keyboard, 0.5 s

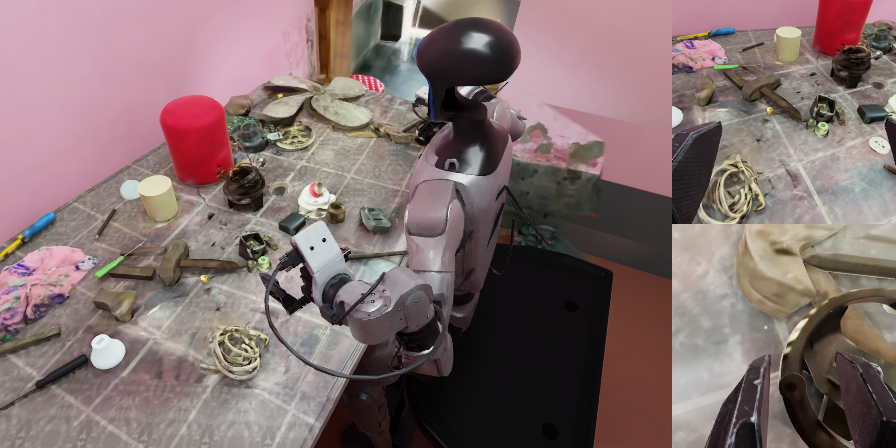R 249 716 1121, -38 83 41, 66 -7 75, 33. L -68 508 452, -63 25 73, 75 -4 66, 82. Camera 769, 0 69 72, 100 0 0

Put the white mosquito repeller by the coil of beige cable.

R> a9 r71 s32 z32
